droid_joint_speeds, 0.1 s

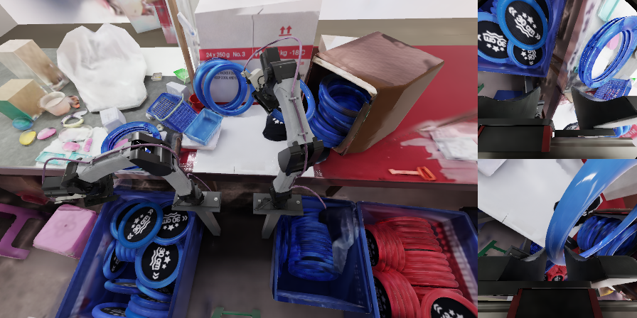R joints 16 86 112 -87 2 -31, 281 -133 312, 47 10 -87, 65 -71 27, 36. L joints 105 93 78 -60 22 -9, -13 509 143, 30 34 -89, 87 27 40, 70. Camera -308 -52 866, 53 6 -85, 5 -100 -4

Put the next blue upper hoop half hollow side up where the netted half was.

[-0.12, -0.03, -0.03, 0.36, -0.57, 0.27, 1.00, -0.43, -0.30, 0.12, -0.40, 0.26, -0.04, 0.20]
